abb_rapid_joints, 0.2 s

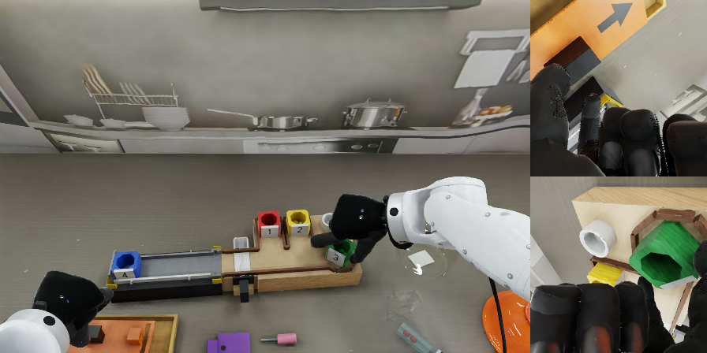R joints -42 -50 25 -64 -88 -37 -22, 531 -157 82, 0 0 -100, -57 -82 1, 52, tips -31 -122 179, -33 -192 180, -13 -137 112, 2 -131 102, 13 -132 90. L joints 92 -22 -47 -123 74 36 -33, 364 269 88, 6 -1 -100, 100 6 6, 32, tips -2 130 183, -4 177 182, 2 139 117, 13 138 107, 27 128 86. Camera 73 -8 682, 73 0 -68, 1 -100 1
T_ROB_R: MoveAbsJ [-41.7,-50.2,25.1,-64.4,-88.1,-37.5,-21.9], vmax, fine, tool0;
T_ROB_R: g_MoveTo 52.2;
T_ROB_R: Set_thumb [-30.9,-122.2,179.0];
T_ROB_R: Set_index [-33.3,-191.5,180.0];
T_ROB_R: Set_middle [-13.0,-136.6,112.2];
T_ROB_R: Set_ring [1.5,-130.9,102.4];
T_ROB_R: Set_little [12.8,-132.0,90.2];
T_ROB_L: MoveAbsJ [92.3,-21.9,-46.5,-123.5,73.8,36.5,-32.6], vmax, fine, tool0;
T_ROB_L: g_MoveTo 31.5;
T_ROB_L: Set_thumb [-1.8,130.3,183.4];
T_ROB_L: Set_index [-3.6,176.5,181.9];
T_ROB_L: Set_middle [2.1,139.2,117.0];
T_ROB_L: Set_ring [13.1,138.1,106.6];
T_ROB_L: Set_little [26.7,128.3,86.4];

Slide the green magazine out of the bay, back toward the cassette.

T_ROB_R: MoveAbsJ [-46.6,-46.7,30.5,-75.5,-78.8,-32.7,-5.7], vmax, fine, tool0;
T_ROB_R: g_MoveTo 55.4;
T_ROB_R: Set_index [-33.1,-191.2,180.0];
T_ROB_L: g_MoveTo 34.2;
T_ROB_L: Set_thumb [-1.0,130.5,183.2];
T_ROB_L: Set_index [-3.3,176.0,181.7];
